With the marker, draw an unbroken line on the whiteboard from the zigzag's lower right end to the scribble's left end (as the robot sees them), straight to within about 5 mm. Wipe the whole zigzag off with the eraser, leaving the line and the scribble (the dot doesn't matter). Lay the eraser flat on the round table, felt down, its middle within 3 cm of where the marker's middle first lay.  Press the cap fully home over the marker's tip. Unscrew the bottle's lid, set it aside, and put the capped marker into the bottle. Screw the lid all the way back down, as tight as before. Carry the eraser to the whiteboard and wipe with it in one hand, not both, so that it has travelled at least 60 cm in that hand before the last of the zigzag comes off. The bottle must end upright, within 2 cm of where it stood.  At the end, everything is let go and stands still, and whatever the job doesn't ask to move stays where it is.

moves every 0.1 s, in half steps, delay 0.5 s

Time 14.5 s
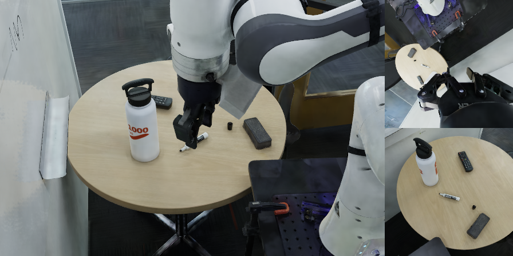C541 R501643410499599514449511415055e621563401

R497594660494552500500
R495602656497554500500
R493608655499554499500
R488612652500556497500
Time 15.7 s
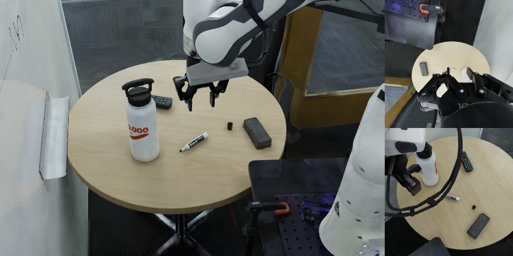C541 R503684478499600504403500475055e586558415

R473644623508554500500
R475628609507548498500
R479614596506540500500
R481592566504528501500
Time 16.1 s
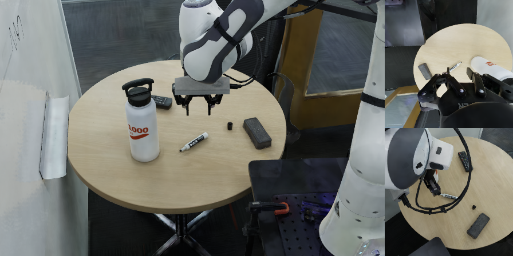C541 R502704495501600507400501503055e566564428

R484576545504516501500
R487556526501510501500
R488542516501506501500
R489528512
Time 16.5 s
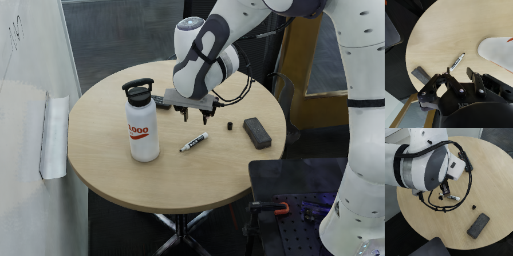C541 R500724510504599510404501528055e549577440

R491522510
R491518508
R492518506
R492512506499504504500
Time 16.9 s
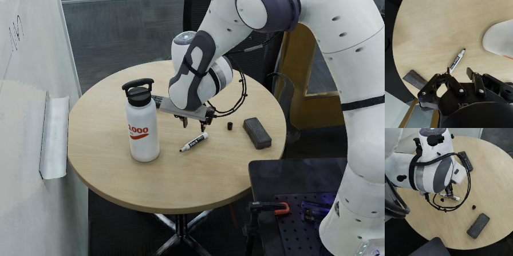C541 R499736516506599511406501535055e541586445

R492508506499504504500
R493504507
R493502507
R493502505
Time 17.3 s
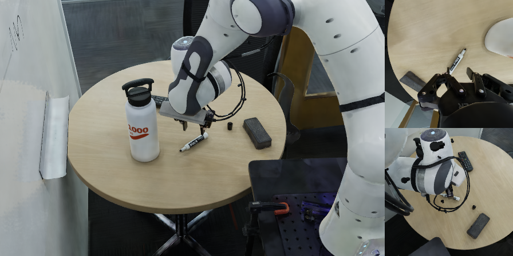C541 R499739516506599512406501535055e540589447

R493502505
R497502503
hold
hold
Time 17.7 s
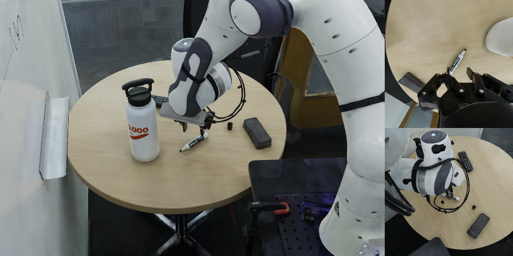C541 R499740517505599512407501536055e539589447

hold
hold
hold
R497504497500500500488
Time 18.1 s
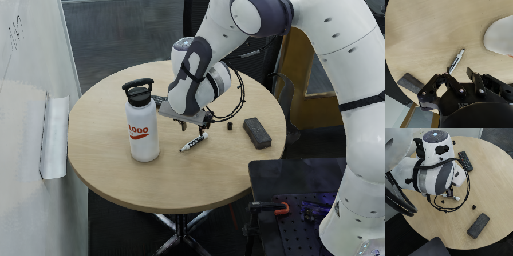C541 R498740517504599511407500537055e540590448

R494510495501502501488
R494512495501502501490
R494516492
R494516492501502501500
R493514493
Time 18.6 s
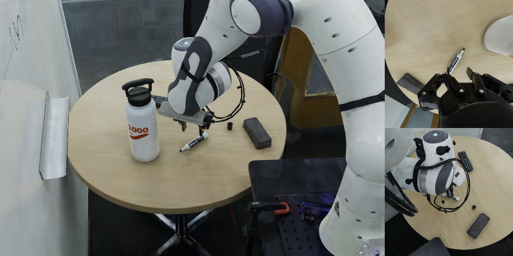C541 R498740517504599511407500537054e540590448

R493514493502502504500
R493514493
R494514492
R495514493502502504500
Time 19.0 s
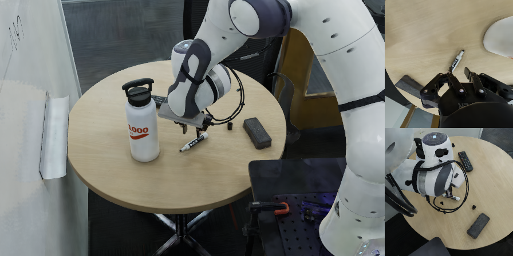C541 R497742516503599512407499537043e539591449

R495516493
R497514492
R497514492
R497514492502502504500
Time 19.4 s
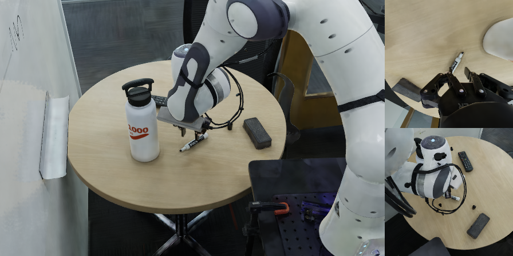C541 R496744516502599512407497538043e538592449

R495514493
R498516493
R501518493
R501516496
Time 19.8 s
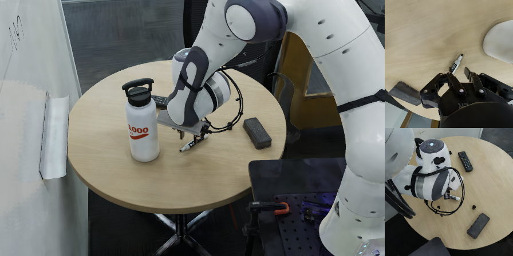C541 R495747515500599513408495538043e537594450

R500516497
R500516500
R500516500
R500514500
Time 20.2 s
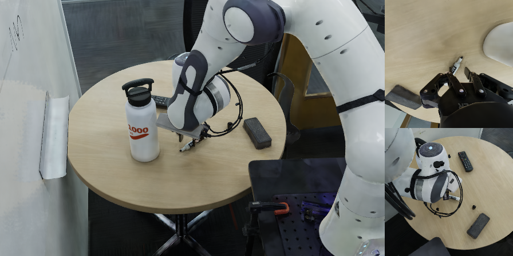C541 R494749514499599513408493538043e536596450

R499512501
R499512501
R499514501
R500518500
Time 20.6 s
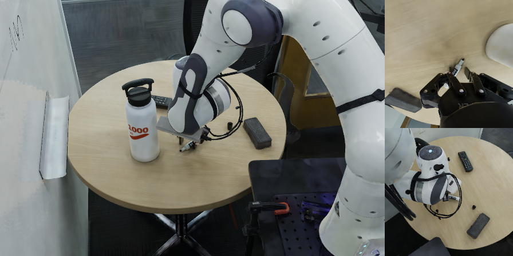C541 R494751513499599513408493538043e536597451

R500500500
hold
hold
hold
R500502500
R500506500
R500508500
R500510500
R501514499
R501516499
R501518499
R501522499
R500500500
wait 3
R500504500500500500460
R500508500500500500460
R500508500500500500460
R504504496500500500469e500502500
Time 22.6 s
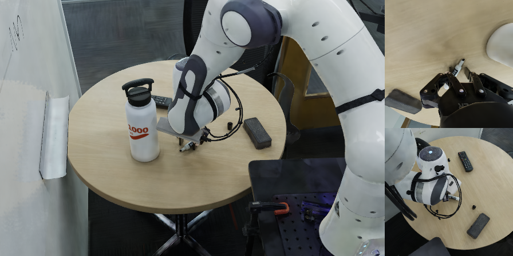C541 R494752513498599513408493539043e536597451

R504504496500500500477
R504504496500500500483
R504504496500500500483
R504504496500500500483
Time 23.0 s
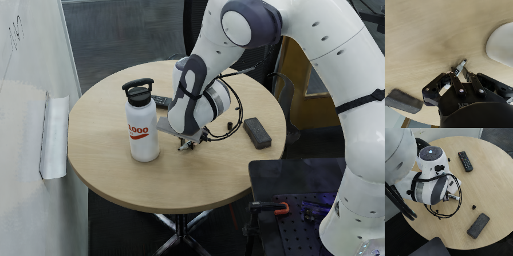C541 R493752514498599514408493539027e536597451

R512482492
R522462487
R539428481
R552396474
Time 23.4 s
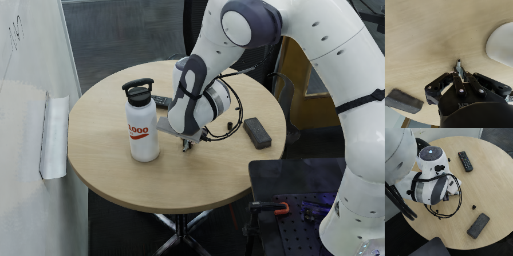C541 R493752514498599514408493539017e536597451

R542358447490510499490
R529334416480516498490
R513322383470524497490
R501316364464530498490
R496320354464532498490
R497324353464534498490
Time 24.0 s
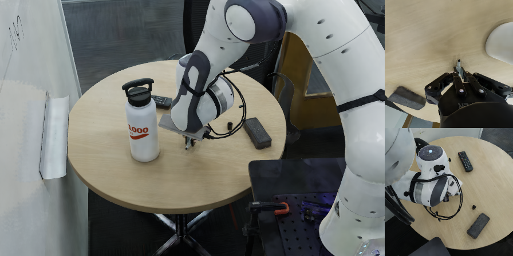C541 R496747513498599514409492540017e539592449

R496332352463534499490
R494336353463534499490
R487342352463536499490
R483346351463536499490
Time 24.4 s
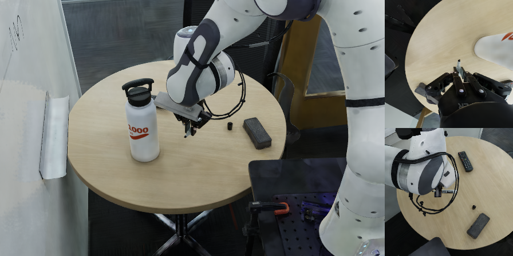C541 R495725501499600502414498551017e549577440

R477354348463536499490
R471358349463534499490
R464364348464534498490
R459368348464534498490
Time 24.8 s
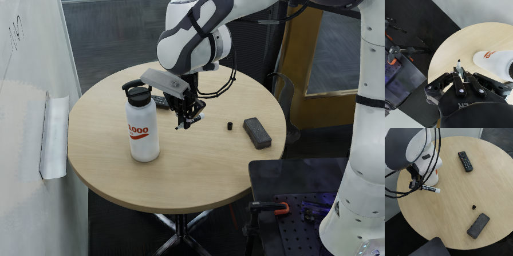C541 R491700480497598482426510567017e563565428

R450374348464536498490
R446376350464534498490
R445380352464534498490
R442382352463534496490
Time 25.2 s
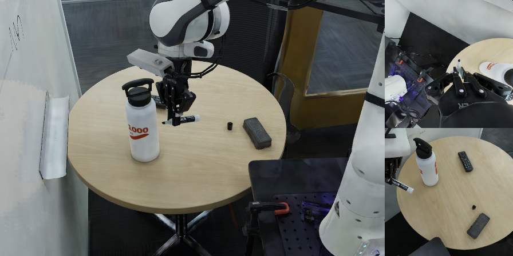C541 R484681459492594466440523576017e573560420

R442382352463534496490
R442382352463534496490
R443380353463534499490
R443380353463534499490
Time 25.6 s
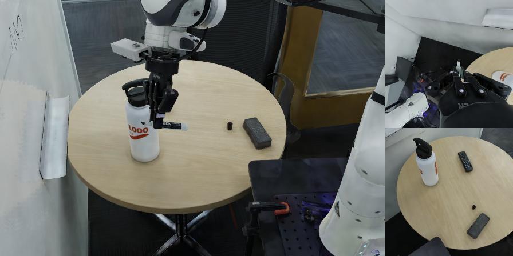C541 R475666440485587454452535581017e579558415

R442382357464534498490
R439384360466534499490
R438398378472530499490
R438410392474526499490
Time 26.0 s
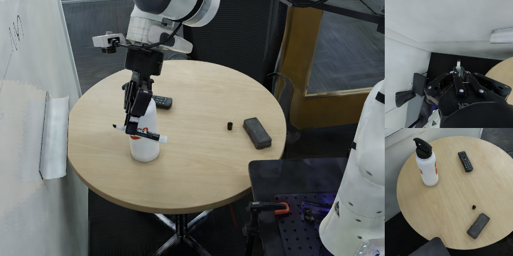C541 R463650416475577441469552580017e583557411

R438438429483518498490
R434458457490510499490
R436476478494504500490
R434486487
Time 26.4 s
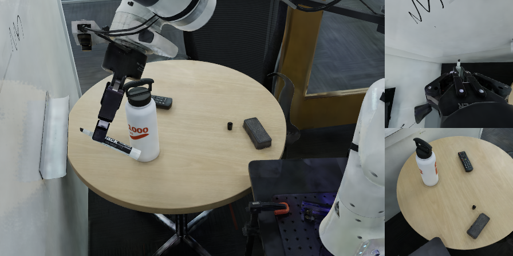C541 R454636397466567434481564574017e586557408

R446490489
R457490488
R465488488
R471484488
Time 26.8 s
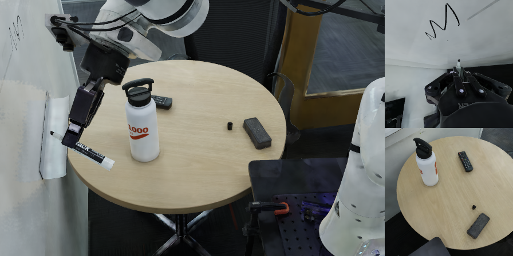C541 R445628386460562432487569571017e585557407

R474484487
R477484487
R477486487
R477486490
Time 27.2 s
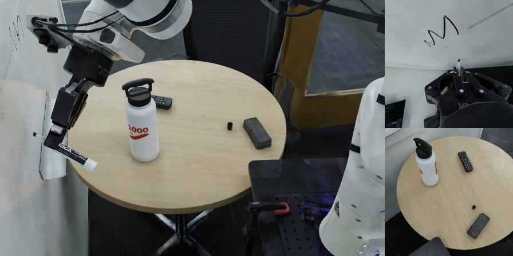C541 R439629386460561432488570570017e579558408

R477486490
R477488490
R480488490
R485488490
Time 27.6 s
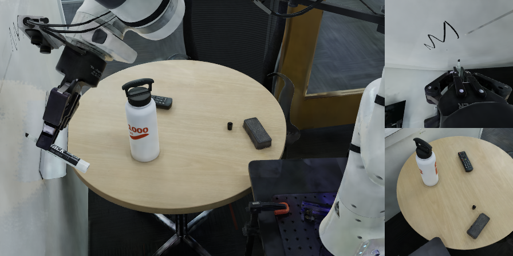C541 R436628385460561432488570570017e576558409

R490488491
R494488492
R494486492
R495486493
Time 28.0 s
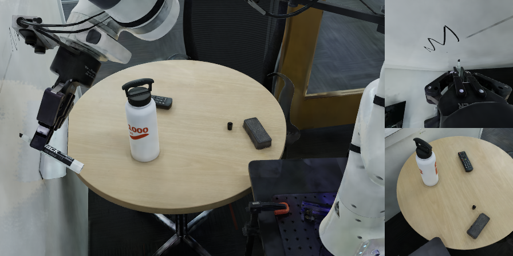C541 R434628385459561432488570570017e574558409

R495488493
R497494497
hold
R502502504
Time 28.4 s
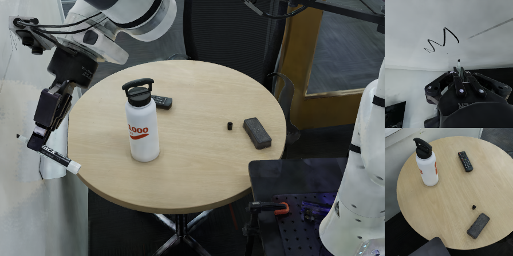C541 R433628385460561432488571570017e573559409

R502504504
R502502504
hold
hold
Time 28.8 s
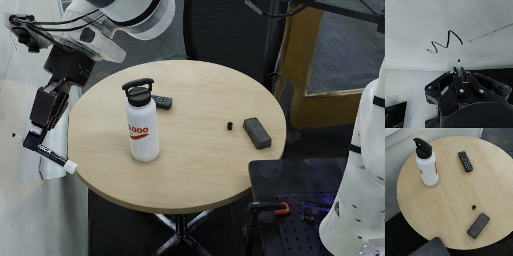C541 R432626383459560431488571569017e573559409

hold
hold
R496498499
R489498501
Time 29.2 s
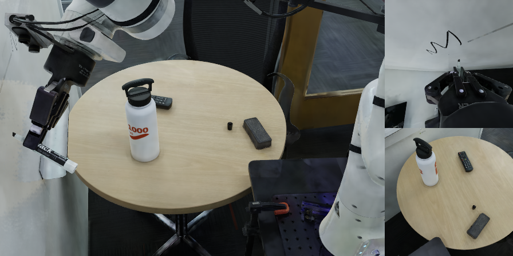C541 R432627384459560431488571570017e573559409

R487498502
R483498501
R482498502
R482496502
R482496502
R480496501
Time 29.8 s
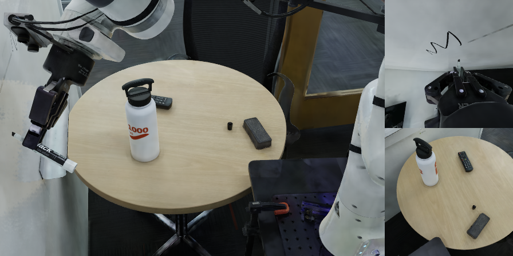C541 R431626384459561432488570570017e573559409

R483496501
R482498500
R480498498
R483498498
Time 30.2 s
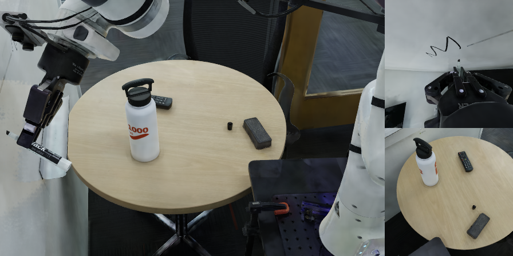C541 R429626384459561432488570570017e571559410

R483498495
R483498495
R486500495
R487500497
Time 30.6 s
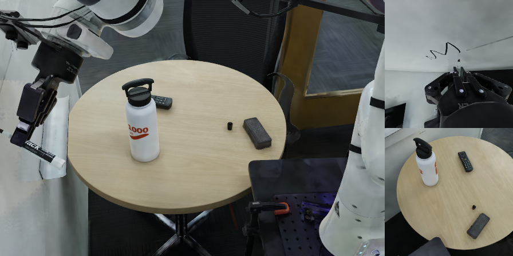C541 R426626385459561432488570570017e568560410

R487500497
R489498498
R487498497
R487498497
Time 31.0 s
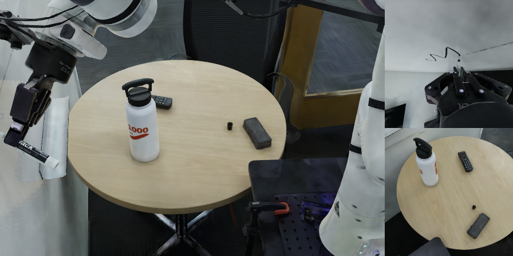C541 R424626385459561432488570570017e566561411

R486500495
R481498494
R478498494
R500500500500500500490
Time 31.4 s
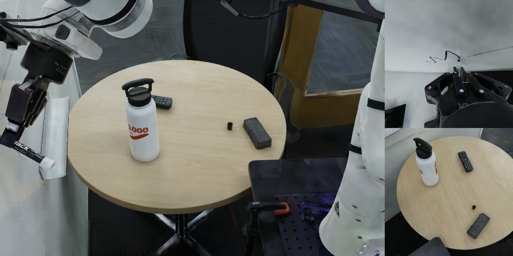C541 R422626384459561432488570570017e565561411

hold
hold
hold
R499500504
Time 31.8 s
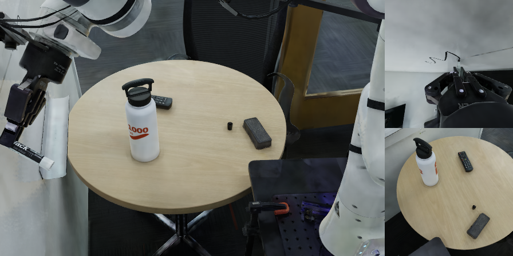C541 R422626384460561432488570571017e564561411

R495498509
R491498513
R488498516
R483500522
R479500527
R474498533
R474498536
R475498540
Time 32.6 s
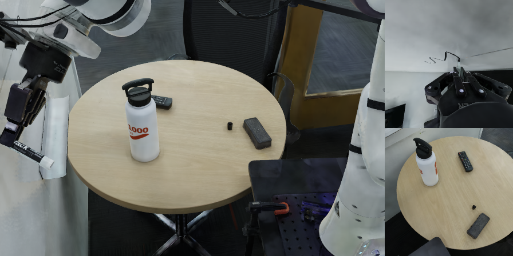C541 R422626385460562432488570571017e564561411

R471496541
R471496541
R474496541
R474496541
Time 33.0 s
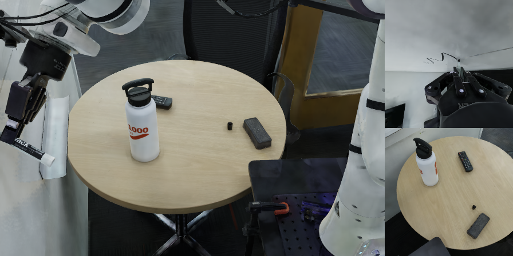C541 R422626387460562432488570571017e563562412

R477496541
R478496540
R480496541
R481496539500498506490
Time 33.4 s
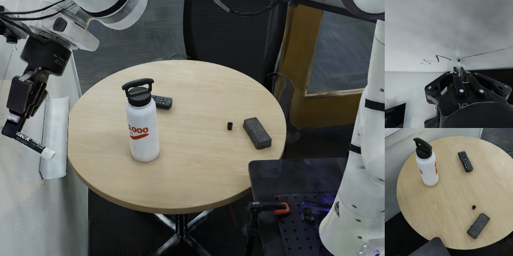C541 R421627392461562432489570571017e562562413

R481496539500496506490
R480496538500496506490
R481496537500496506490
R478496537500496506490
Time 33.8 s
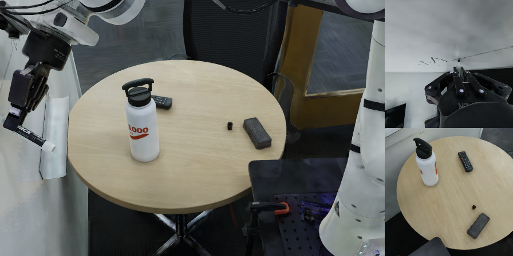C541 R420627396460563433490570571017e561563414

R478496537498496506490
R477496538498496506490
R474496538499498507490
R474496538499498507490
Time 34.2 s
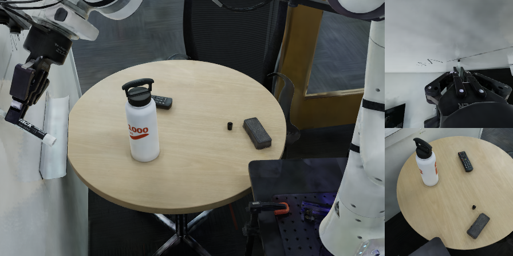C541 R419627401460563433491570571017e559563415

R475496537499498507490
R475496537499498507490
R475496537499498507490
R472496537499496507490
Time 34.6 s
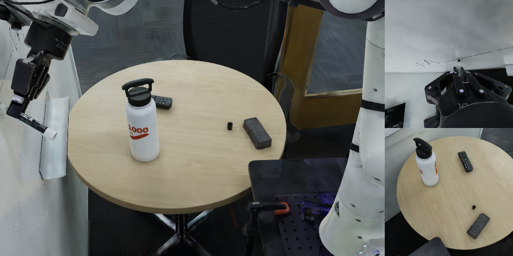C541 R418627405461563433491570571017e558564417

R472494537499496507490
R474494538499498507490
R475496540499498507490
R477496541499498507490
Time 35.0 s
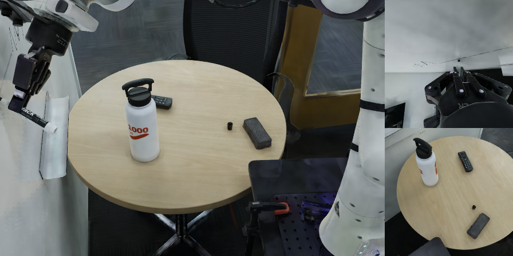C541 R418628410461563433491570571017e556565418

R481494539499498507490
R481494539499498507490
R482494538499496507490
R479496535499496507490
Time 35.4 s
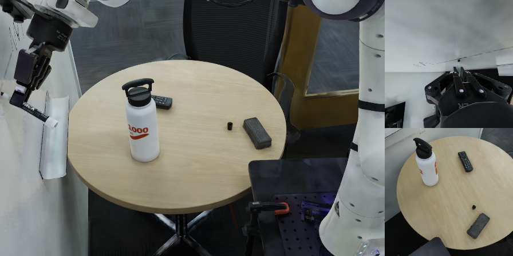C541 R417628414461563433491570571017e554566420

R478496534500496506490
R478496534500496506490
R479496535499496507490
R478496537499496507490
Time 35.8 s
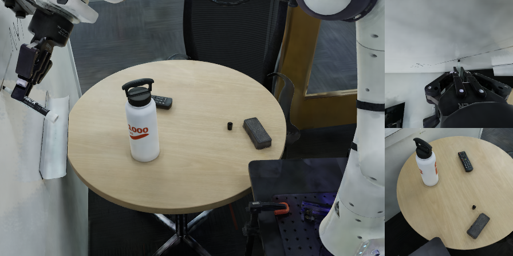C541 R416628419460563433491570571017e553567421

R475496537499498507490
R475496537499498507490
R472494534499496507490
R474494536499496507490
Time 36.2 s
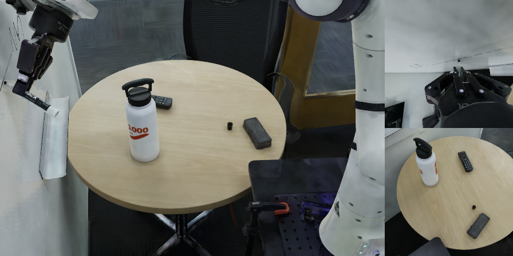C541 R415629423461563433491570571017e551569423

R470494537499496507490
R470494537499498507490
R471494539500498508490
R470494537500498508490
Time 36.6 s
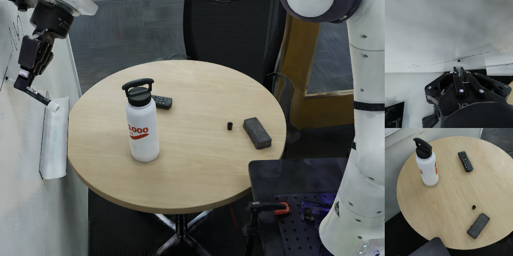C541 R414629428461563433491570571017e549570425

R465494536499498510490
R471494536499498510490
R474494538499498510490
R477494538498498509490
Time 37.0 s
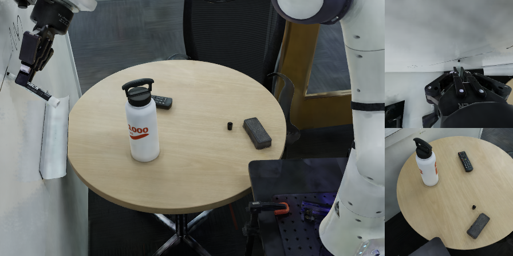C541 R414630432462563433491570571017e547572427

R480492538498498509490
R482492538498498509490
R484492536499498507490
R485492535499496507490
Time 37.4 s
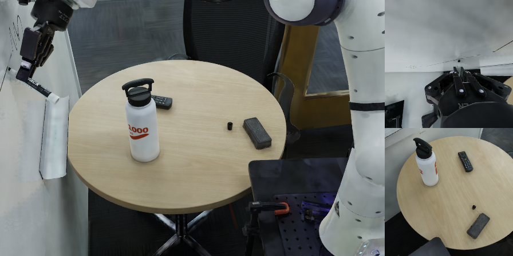C541 R413630436462563433491570571017e545574429

R482492532498496506490
R481494531498496506490
R476494533498496506490
R478494534498496506490
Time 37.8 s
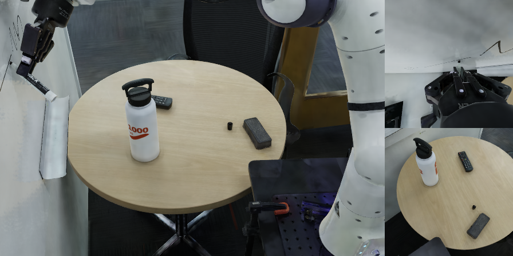C541 R411630441460563433491570571017e544576431

R481494537499496507490
R485494529499498507490
R488492519498498506490
R505492512498498506490
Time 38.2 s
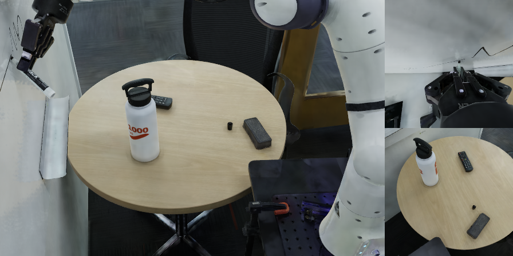C541 R410630445460563433491570571017e542578433

R520490510498496506490
R540490512498496506490
R554490511498496506490
R563490508498496506490
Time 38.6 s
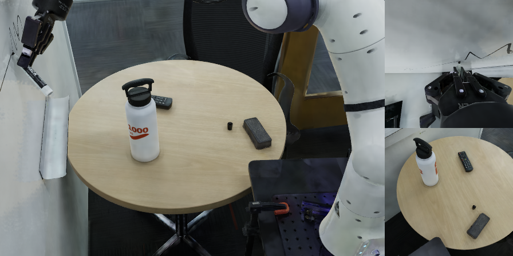C541 R409631449460563433491570571017e540581435

R559488499498496506490
R556488494496496504490
R550488491496496504490
R545490492496496504490
